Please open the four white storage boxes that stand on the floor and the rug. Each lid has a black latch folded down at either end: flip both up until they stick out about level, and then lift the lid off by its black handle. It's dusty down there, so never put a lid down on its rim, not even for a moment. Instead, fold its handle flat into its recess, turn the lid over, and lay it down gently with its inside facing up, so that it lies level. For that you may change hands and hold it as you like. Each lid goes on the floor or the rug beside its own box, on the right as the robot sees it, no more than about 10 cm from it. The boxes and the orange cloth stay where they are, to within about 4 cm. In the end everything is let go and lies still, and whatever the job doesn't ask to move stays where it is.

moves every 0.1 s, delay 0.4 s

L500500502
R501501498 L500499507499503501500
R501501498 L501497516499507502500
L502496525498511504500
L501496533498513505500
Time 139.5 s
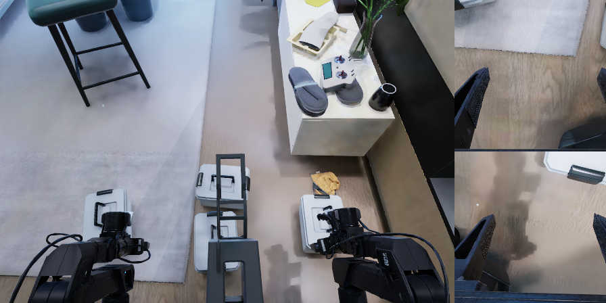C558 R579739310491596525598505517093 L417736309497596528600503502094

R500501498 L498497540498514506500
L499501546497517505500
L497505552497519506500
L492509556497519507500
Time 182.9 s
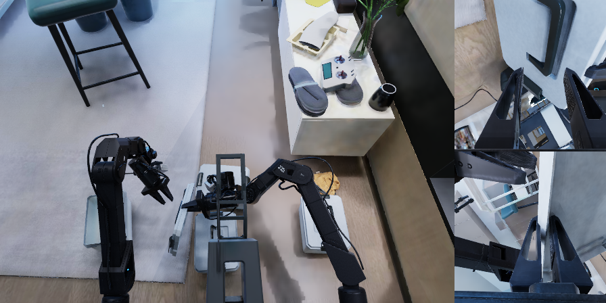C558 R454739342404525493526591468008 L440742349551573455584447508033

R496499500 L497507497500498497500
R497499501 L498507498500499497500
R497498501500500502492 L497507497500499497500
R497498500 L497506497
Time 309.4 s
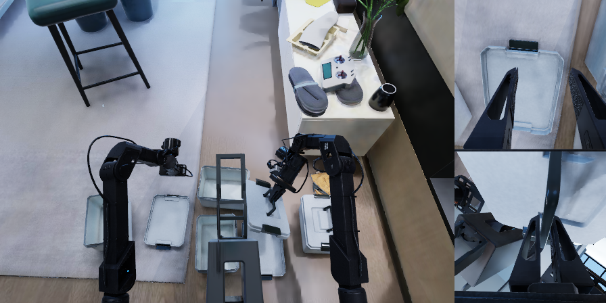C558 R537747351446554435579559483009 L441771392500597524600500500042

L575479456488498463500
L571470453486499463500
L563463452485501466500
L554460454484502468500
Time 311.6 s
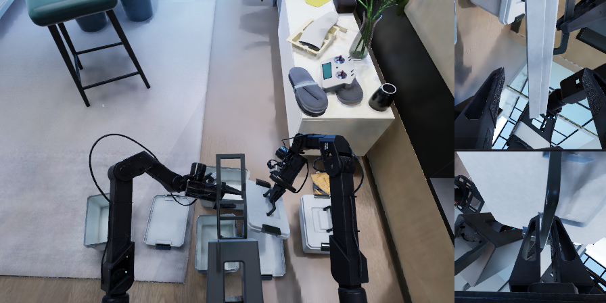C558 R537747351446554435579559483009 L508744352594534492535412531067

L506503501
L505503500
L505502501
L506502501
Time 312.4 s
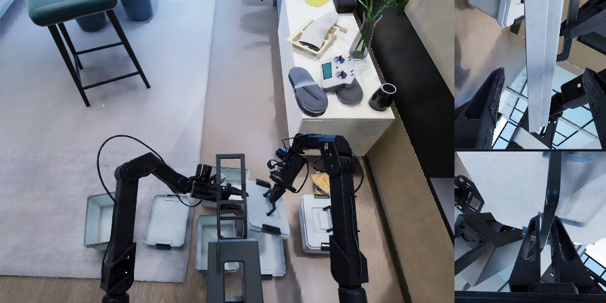C558 R537747351446554435579559483009 L513746351594534492535412531067

L504502501
L504502501
L504502501
L503502501
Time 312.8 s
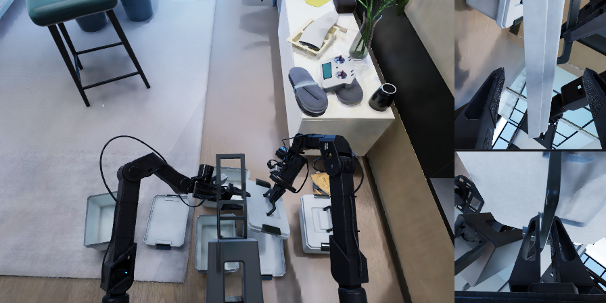C558 R537747351446554435579559483009 L514747351594534492535411531067

L503502501
L504502501
L504502501
L504502501
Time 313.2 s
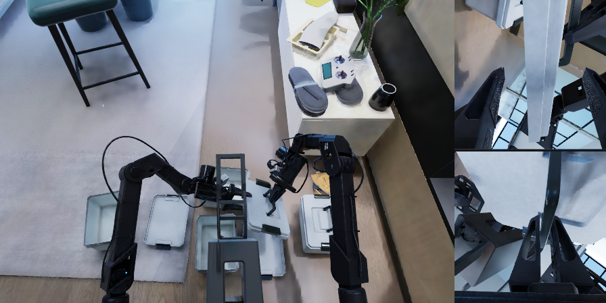C558 R537747351446554435579559483009 L516747351594534492535412531067

L504502501
L503501501
L501501501500500501460
L500500502500500501460
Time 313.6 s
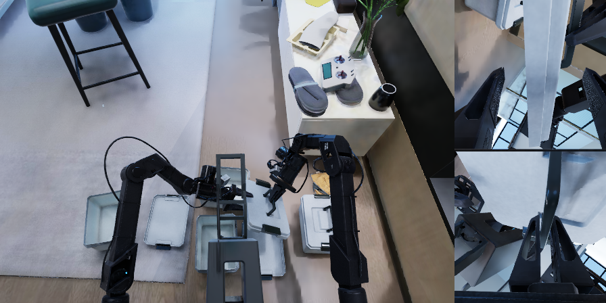C558 R537747351446554435579559483009 L517748351594534492535411531067

L500500501500500501460
L500500500500500501466
L500500500500500500479
L500500500500500500482
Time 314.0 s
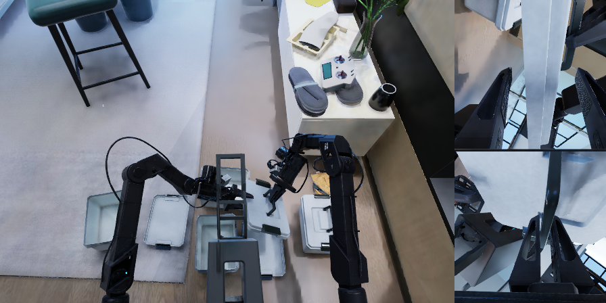C558 R537747351446554435579559483009 L518748351594534492535412531034

L500500501500500500482
L500500501500500500482
hold
hold
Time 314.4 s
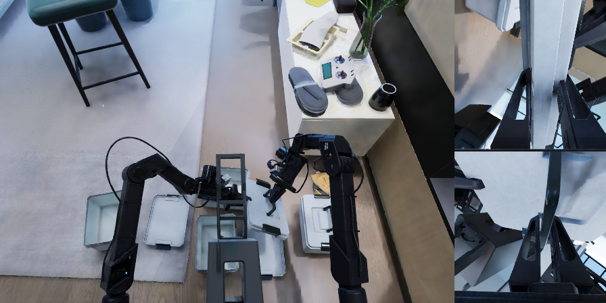C558 R537747351446554435579558483009 L518748351593535492536412531019

hold
hold
R500500499500500500525
R500500500500500500525
R501501500500500499519
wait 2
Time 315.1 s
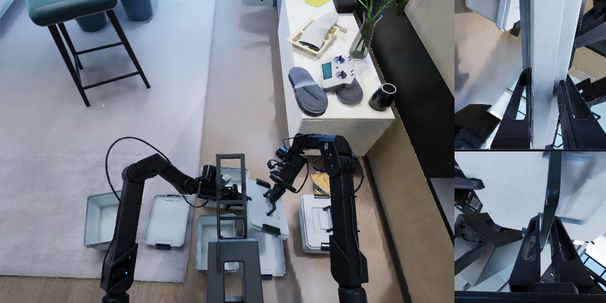C558 R537747351446554435579559483014 L518748352593535492536412531019

hold
hold
hold
hold
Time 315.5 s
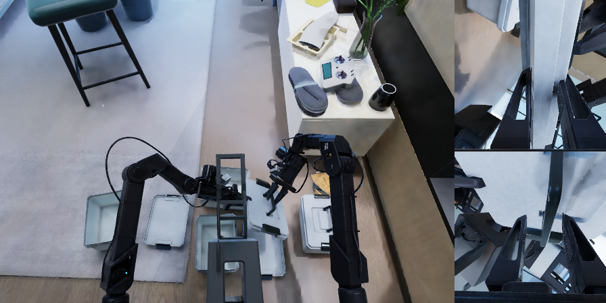C558 R537747351446554435580558483033 L518748352593535492536412531019

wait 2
R500498494500499498500
R499497489500499496500
R498495486500498496500
R499495486500498496500
R499495485500498496500
R499495485500498495500
R499495485500497495500
R499495486500497496500
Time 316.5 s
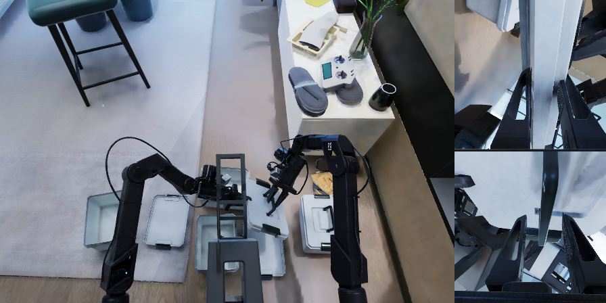C558 R537746347452559435584551484033 L518748352593535492536412531019

R504496491500498496500
R510498495500498495500
R513500499500498494500
R514501499500497494500
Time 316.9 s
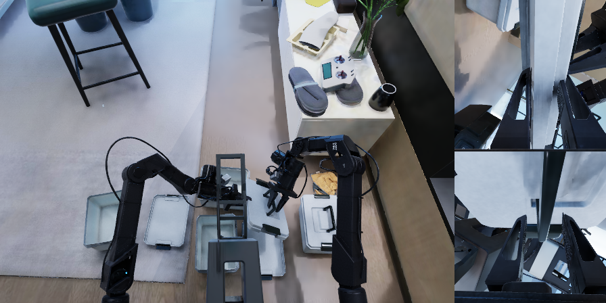C558 R538745341460563433589544487033 L518748352593535492536412531019

R512504499500498495500
R512506498500499496500
R510509497500499497500
R508511496500499497500
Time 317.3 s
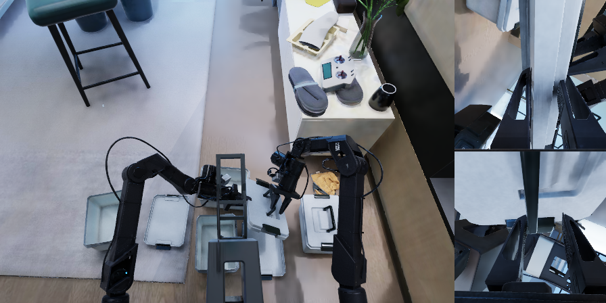C558 R542745340467565432592537491033 L518748352593535492536412531019

R505512495500499497500
R503511495499499497500
R502509496
R500509496500499498500
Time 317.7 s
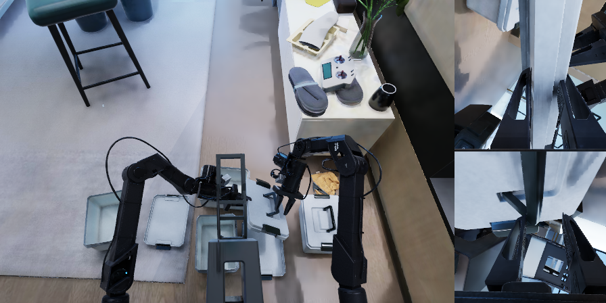C558 R545748340470568433594533491033 L518748352593535492536412531019

R499508496
R498506497
R497505497
R497505497
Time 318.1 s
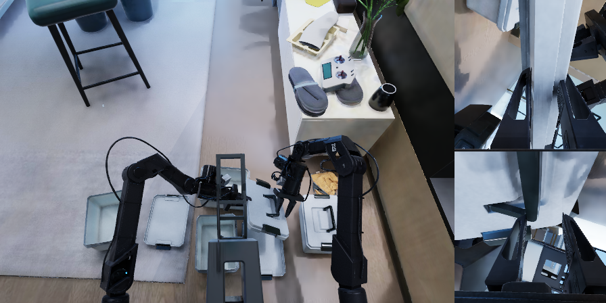C558 R546751339473569433595530492033 L518748352593535492536412531019

R498505497
R498505497499499499500
R498504497
R499502498
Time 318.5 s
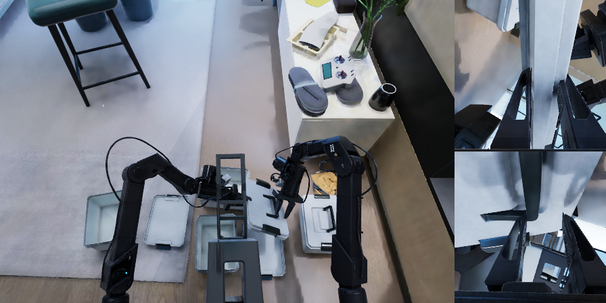C558 R546753338473569433595530492033 L518748352593535492536412531019

R502496501
R505491504
R507488504
R507487506
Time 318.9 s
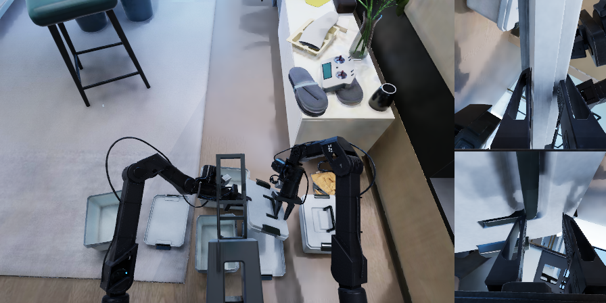C558 R546754338475569432596528493033 L518748351593535492536412531019

R506487507
R506487506
R504492504
R502496502
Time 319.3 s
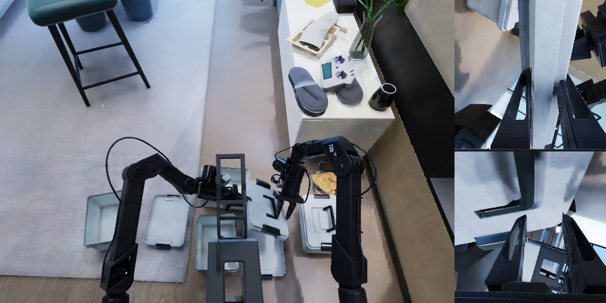C558 R548751338475568431596528493033 L518748351593535492536412531019

hold
hold
R501500501
R506502503501501501500
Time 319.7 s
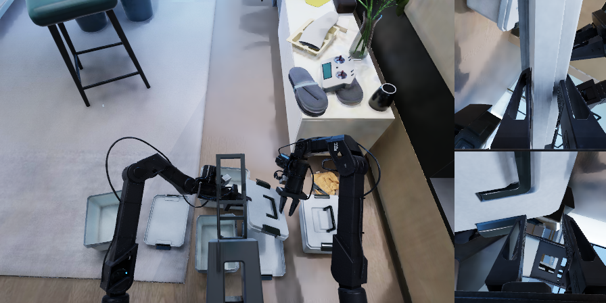C558 R549748339475568431596528493033 L518748351593535492536412531019

R512505506502501500500
R520507510503502498500
R524508512504503499500
R528508514506504498500
R530507514508503497500
R530506515509502496500
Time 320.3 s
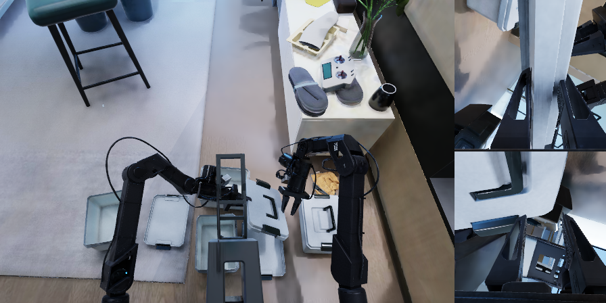C558 R553749341474569432595529493033 L518748351593535492536412531019

R529504514509502496500
R525502512508501497500
R520501509506501497500
R513501506504500497500
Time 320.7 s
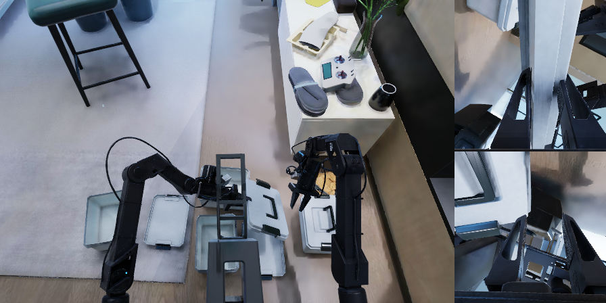C558 R564752347472575440595530493033 L518748351593535492536412531019

R506501503
R502500502
hold
hold
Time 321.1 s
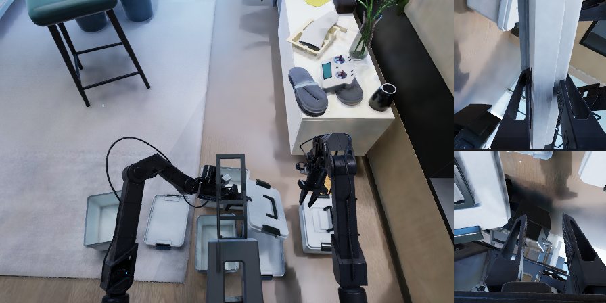C558 R571752350474580447596527494033 L518748351593535492536412531019

hold
hold
L500500500521508498490
L500500500542516495490
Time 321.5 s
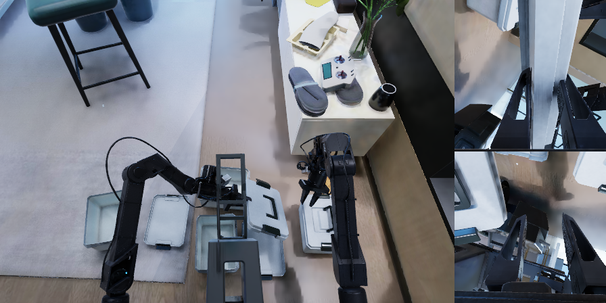C558 R571752350474581447596527494033 L518748351593535492536412531019

L500500500547518495490
L500500500547518495490
L500500500548518494490
L500500500548518494490
L500500500547518495490
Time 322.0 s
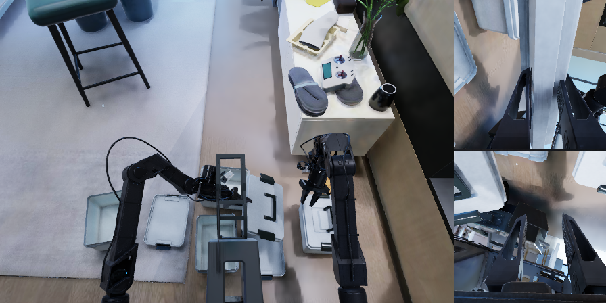C558 R572752350474581447596527495033 L518748351593535492533408479019

L500501500547517495490
L500501500548517495490
L500501501548518495490
L499500500547518495490
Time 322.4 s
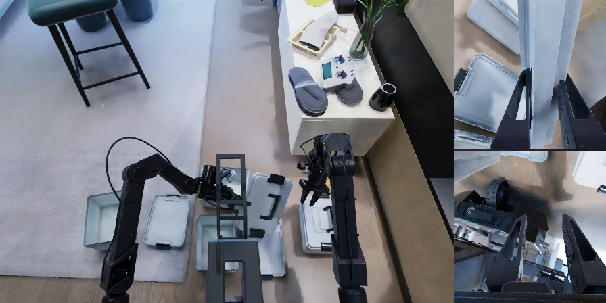C558 R572752351474581447596527495033 L518748351593535492512447416019

L499500500547518495490
L500501500548518495490
L500501500548518495490
L500501500547517495490
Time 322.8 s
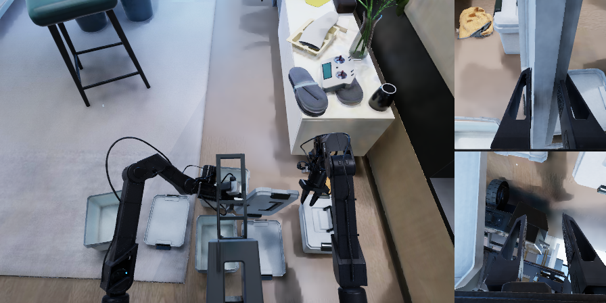C558 R572752351474581447596527495033 L518748351593535492485517403019

L500501501547517495490
L499500501527510497490
L499500501506502500490
hold
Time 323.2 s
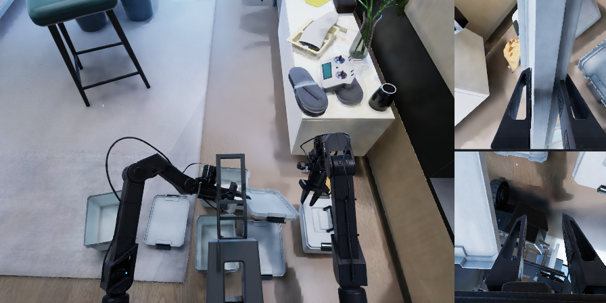C558 R572752351474581447596527495033 L518748351593535492466577446019

hold
R494500501502501500500
R489500501504501499500
R485498501505500500500
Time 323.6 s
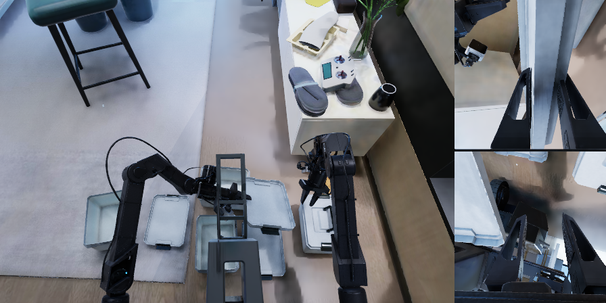C558 R572752351474581447596527495033 L518748351593535492464588469019

R484498499505500501500
R485499500505500501500
R485499499504500500500
R485499499504500500500
R484499499504500501500
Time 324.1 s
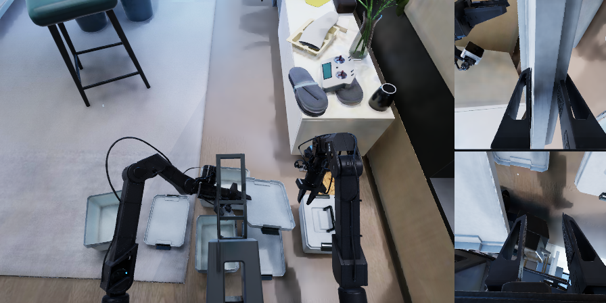C558 R567752352476586455597525495033 L518748351593535492464588469019

R489499499
R490499499502500501500
R491500499503500500500
R490499499503500501500
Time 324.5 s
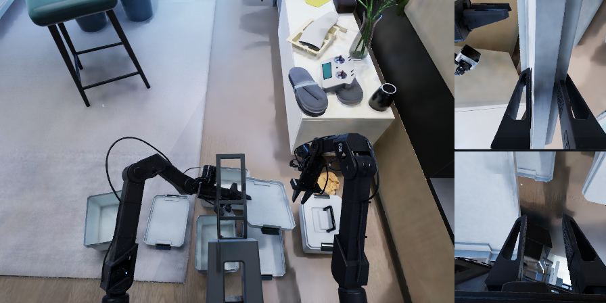C558 R562752353477589461597524496033 L518748351593536492464588469019

R491500498502500500500
R491501498502500500500
R491502498502500500500
R494501498
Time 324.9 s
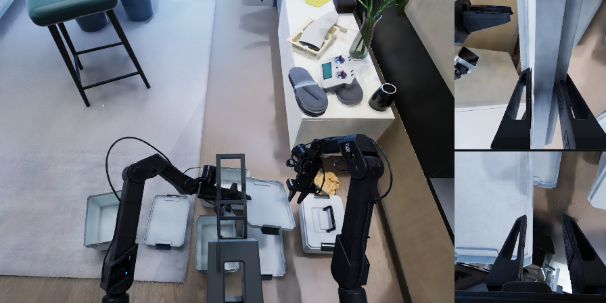C558 R559752353476590464597524497033 L518748351593536492464588469019

R495502497
R496504497
R497505497
R497504497500500500500
